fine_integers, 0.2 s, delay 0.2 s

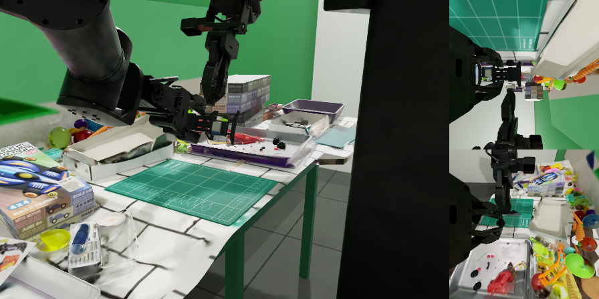R 302 -43 158, -17 40 -90, 37 -82 -43, 23. L 261 17 114, 39 -82 -42, 18 -38 91, 42. Camera -387 486 307, 73 -61 -30, -64 -77 0
30184,-4261,15820,-26385,-5645,1169,2297,26079,1671,11356,19696,4409,2816,4157

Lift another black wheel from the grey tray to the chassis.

29943,574,16610,-26519,-5920,1251,0,26064,1658,11364,19709,4392,2817,0
